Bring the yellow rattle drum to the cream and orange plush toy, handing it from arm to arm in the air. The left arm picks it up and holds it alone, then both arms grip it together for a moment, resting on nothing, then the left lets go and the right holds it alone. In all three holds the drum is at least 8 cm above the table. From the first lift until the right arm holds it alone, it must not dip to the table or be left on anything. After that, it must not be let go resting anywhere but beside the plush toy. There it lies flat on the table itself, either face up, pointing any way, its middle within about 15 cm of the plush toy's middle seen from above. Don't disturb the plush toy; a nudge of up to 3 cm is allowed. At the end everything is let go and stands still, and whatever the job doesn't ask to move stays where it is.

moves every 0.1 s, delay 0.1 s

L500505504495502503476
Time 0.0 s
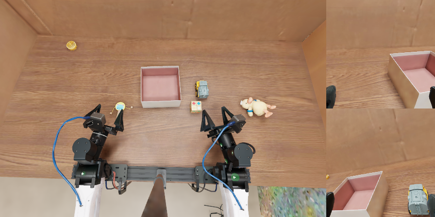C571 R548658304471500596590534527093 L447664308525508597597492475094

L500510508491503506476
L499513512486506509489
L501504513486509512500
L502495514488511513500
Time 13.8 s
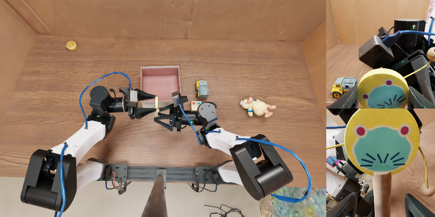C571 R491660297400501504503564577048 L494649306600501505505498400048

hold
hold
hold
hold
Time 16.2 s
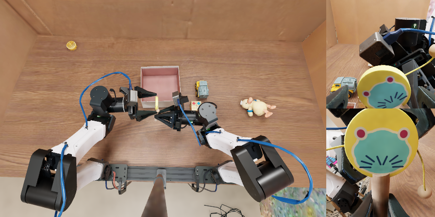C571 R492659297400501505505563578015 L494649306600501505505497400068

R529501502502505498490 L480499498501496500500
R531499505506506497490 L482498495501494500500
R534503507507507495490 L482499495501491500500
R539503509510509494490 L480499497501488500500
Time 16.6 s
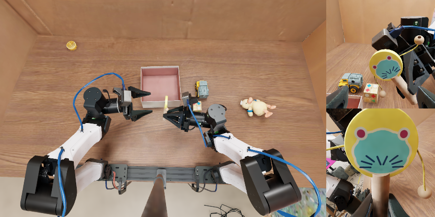C571 R501661299401505515515564575015 L488649307599501512512497401068

R540502510513509493490 L480499501501485500500
R540503511514510492490 L479500504500483500500
R534501511514508492490 L481501506499484500500
R533499513515507490490 L480500508499484500500
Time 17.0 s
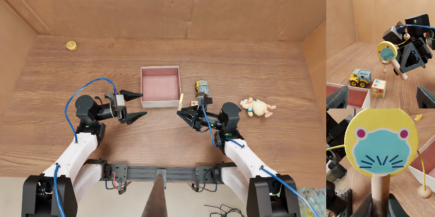C571 R515664303406513531532561573015 L483649306597501524524499403068

R535497517516508489490 L479501508499484500500
R530490518519506489490 L481501507500486500500
R531489520520506487490 L487501505500490499500
R535491521518507485490 L493502504499494499500
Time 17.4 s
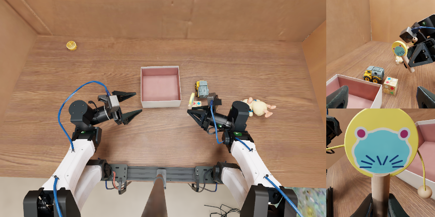C571 R526668306412522541546554570015 L477649308593501536536499407068

R530491520517507487490 L495502503499496499500
R532492522517507484490 L496501502499496499500
R536496523512508483490 L496501502498497500500
R532494521511507485490 L496501502498497500500
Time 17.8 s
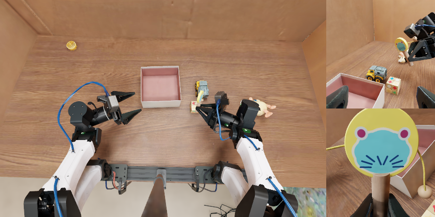C571 R536669310420530551560542569015 L477649308592501539539499408068

R534496523511506483490 L497499501
R537499523509507481490 L498498501
R532498521508505484490
R534499521506505482490
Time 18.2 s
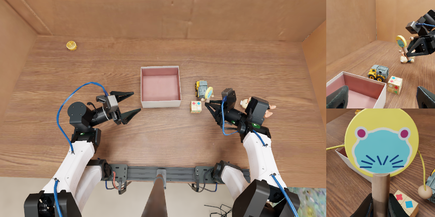C571 R546670315430540559571528565015 L476649309591501540540498409068

R538501522504506480490
R533499520505505483490
R536500520504504482490
R539502521501504481490
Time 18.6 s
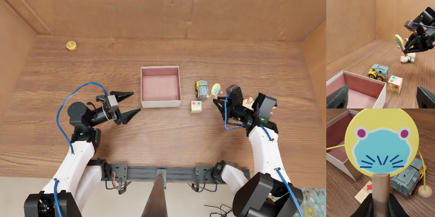C571 R556672320442551564578514560015 L476649309591502541541497409068

R534500519502503483490
R536500520501503482490
R540501520499503481490
R535500519499502484490
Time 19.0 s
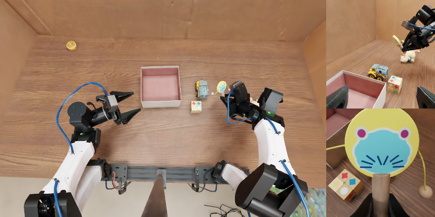C571 R565674324454562564582501557015 L476649309591502541541497409068

R538502519498501482490
R541503519496501481490
R537502518497501484490
R539502518496500483490
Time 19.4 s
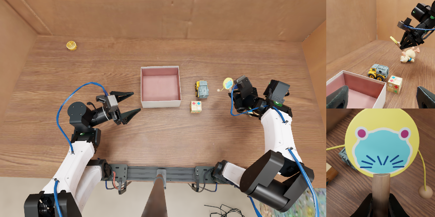C571 R576675329467572561582490556014 L476649309591502541541497409068

R542503519494499482490
R538502518495499484490
R540503518493498484490
R542504518491497484490
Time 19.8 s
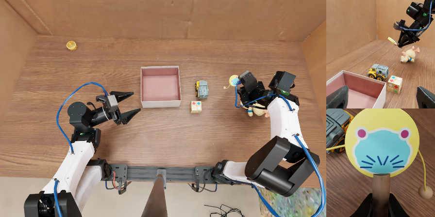C571 R586677333479581554579481558014 L476649309591502541541497409068

R540503518493497486490
R541505517492497486490
R543505518491496486490
R541505518492496487490
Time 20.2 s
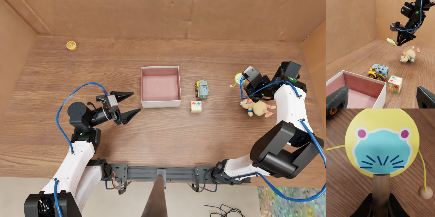C571 R596679338489589544574478563014 L476649309591502541541497409068

R542508517490495488490
R544509516488494488490
R543509518490494489490
R542516516490493490490
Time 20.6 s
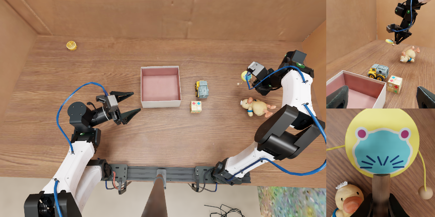C571 R607681343497595532568478570014 L476649309591502541541497409068

R542521515488493491490
R540524514488493492490
R535532511488493492490
R529536508488492493490
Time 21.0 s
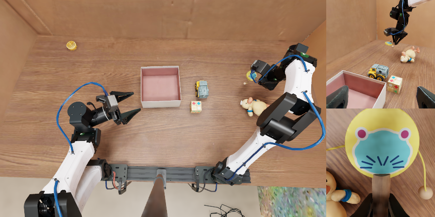C571 R618687348504598519561483577014 L476649309591502541541497409068

R525538505488493495490
R519531503490494496490
R513527502494496498490
R509523501496497498490
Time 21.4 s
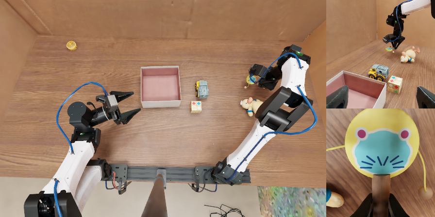C571 R624697349508599507555490583014 L476649309591502541541498409068

R507522502497498499490
R506523502
R505523501
R504520500
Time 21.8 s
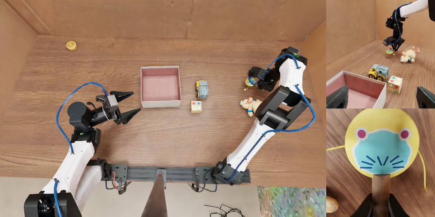C571 R626701349510599505554491584014 L476649309591502541541498409068

R502521497497499502490
R501523496497499502490
R502525497497499502490
R501525496497500502490
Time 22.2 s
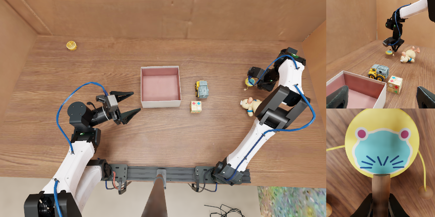C571 R626703350510599506553490584014 L476649309591502541541498409068

R501522496497500502490
R500519496497500503490
R501517496498500502490
R501516497498500502490
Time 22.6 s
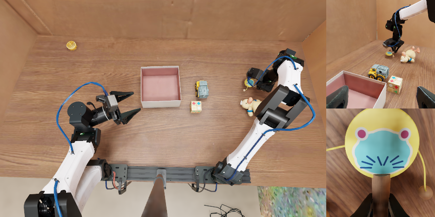C571 R626705350510599505553490584014 L476649309591502541541498409068

R501515496498500502490
R501514497498500502490
R500513497
R500509498
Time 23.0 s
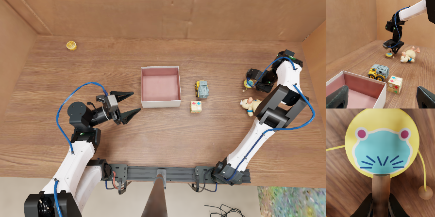C571 R626707349509599504553491585014 L476649309591502541541498409068

R500504499
hold
hold
R501503500
R500506500
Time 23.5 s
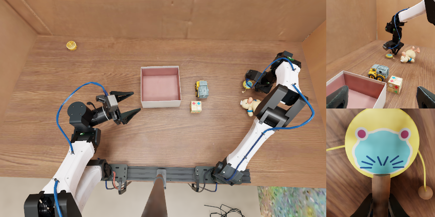C571 R626709349509600504552492585014 L476649309591502541541498409068

R500509499
R500511498
R500511498
R500500500500500500490
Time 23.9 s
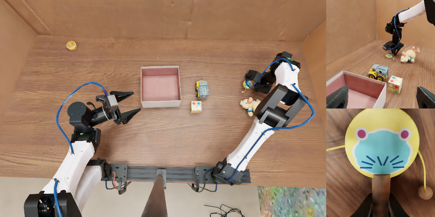C571 R626710350509599505552491585014 L476649309591502541541498409068

R500500500
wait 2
R500500500500500500540
R500499500500500500540
R500498499500500500528
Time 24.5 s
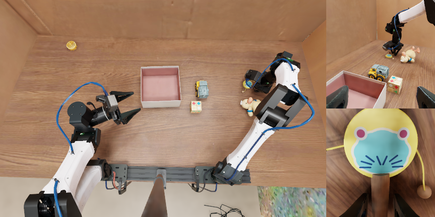C571 R626710350510599506552490585039 L476649309591502541541498409068

R499498498
R499490499
R500481499
R501461501
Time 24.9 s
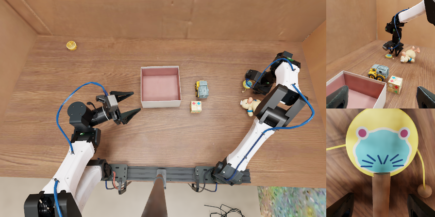C571 R626710349509600504552492585054 L476649309591502541541498409068

R504441507503500498500
R506432510505500497500
R507431511506500496500
R505457508505500497500
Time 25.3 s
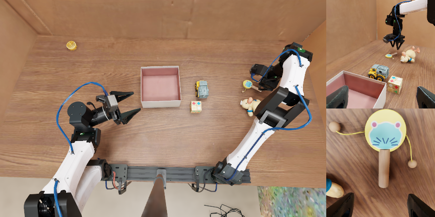C571 R625693349508600502552494585054 L476649309591502541541498409068

R504481507504500498500
R502496503
R501497502
R502494502
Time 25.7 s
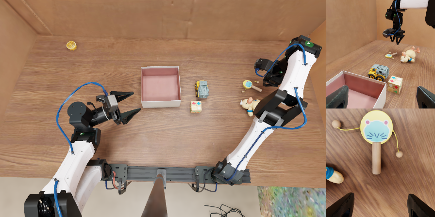C571 R626687350509600504552492585054 L476649309591502541541498409068

R502491502
R501492502
R501494501
R501495501
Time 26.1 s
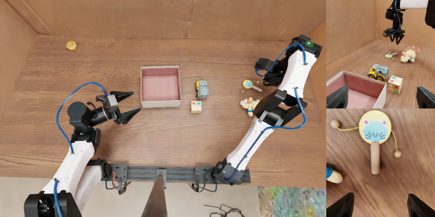C571 R626686351509599505552491585054 L476649309591502541541498409068

R500496500
R500497500
hold
hold
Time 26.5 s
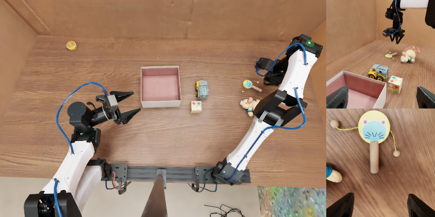C571 R627686351510599505552490585054 L476649309591502541541498409068

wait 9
R500498500
R500497500
R500497500
R500497501
R500497501
R500498501
R500498501
hold
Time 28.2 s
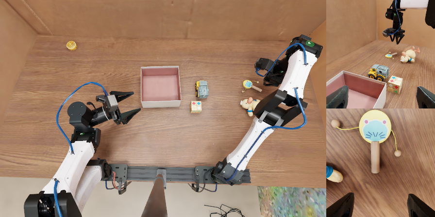C571 R627686350510599505552491585054 L476649309591502541541498409068

hold
hold
hold
hold
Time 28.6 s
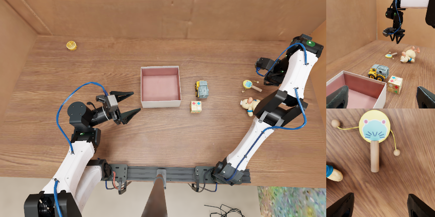C571 R627685350510599506552490585054 L476649309591502541541498409068

hold
hold
hold
hold
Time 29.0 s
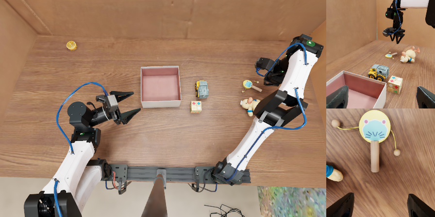C571 R627685350510599505552490585054 L476649309591502541541498409068

done
